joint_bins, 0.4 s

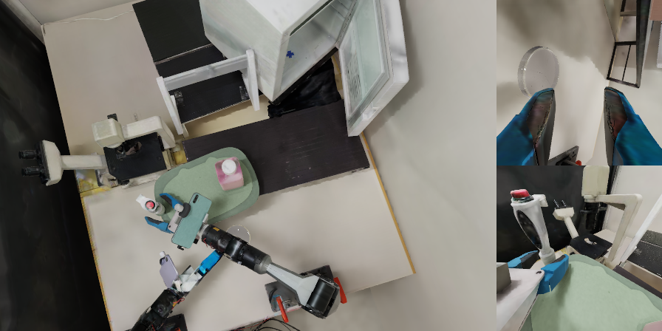R joints 44 85 -63 -2 -1 137, 386 99 250, 69 65 -32, 70 -72 4, 70. L joints -49 63 -18 10 -16 40, 202 -46 116, 48 -75 -45, 24 -38 89, 48. Camera 172 -140 1534, 20 -6 -98, -30 -96 0

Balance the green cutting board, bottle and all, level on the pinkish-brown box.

128 108 126 136 162 122 135 128 128 128 128 128 128 87
